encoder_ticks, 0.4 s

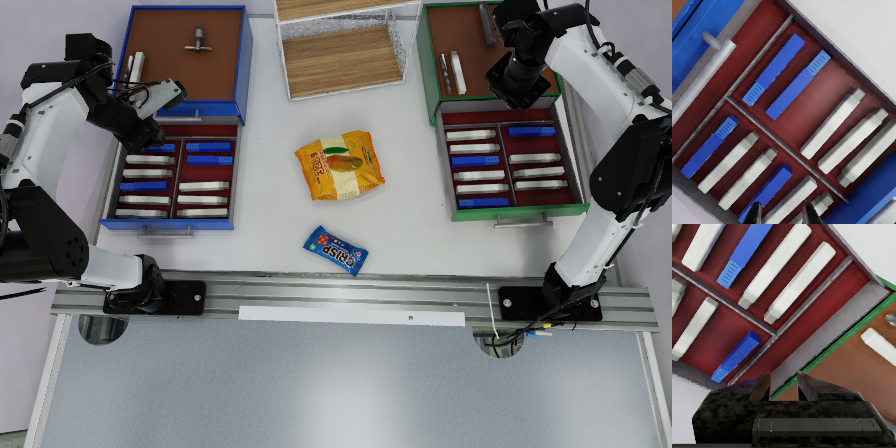R joints 18 108 100 -71 13 64, 391 -312 173, 23 -16 -96, 72 70 5, 23. L joints 6 81 69 -64 13 53, 289 390 176, 24 -19 -95, -74 -67 -6, 22. Camera -162 28 898, 35 1 -94, 1 -100 0
2255,3282,3188,1238,2201,2773,23,2113,2972,2830,1318,2198,2647,22

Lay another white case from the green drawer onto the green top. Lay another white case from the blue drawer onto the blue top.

2222,3202,3057,1235,2242,2954,22,2079,2937,2696,1369,2237,2816,22
